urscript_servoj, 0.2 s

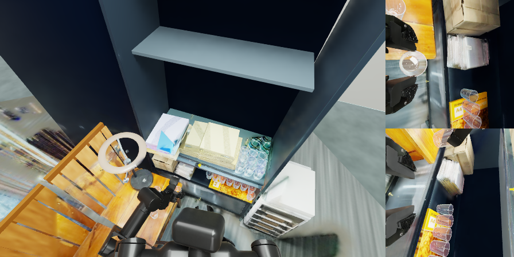R joints 1 -28 64 -95 -24 -12 -54, 356 -46 99, 94 8 -34, 9 -100 0, 54. L joints -11 30 -23 -118 55 71 28, 443 123 146, 54 -23 -81, -41 -91 -2, 49. Camera -48 33 1397, 63 0 -78, 2 -100 2
servoj([0.0128, -0.4801, 1.1186, -1.6536, -0.4249, -0.2096, -0.9462]) # right
rq_move(89) # right
servoj([-0.1993, 0.5154, -0.3974, -2.0600, 0.9566, 1.2333, 0.4947]) # left
rq_move(102) # left

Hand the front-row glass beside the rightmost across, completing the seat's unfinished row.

rq_move(87) # right
servoj([-0.0773, 0.4792, -0.2733, -2.0433, 0.9655, 1.1619, 0.5913]) # left
rq_move(137) # left
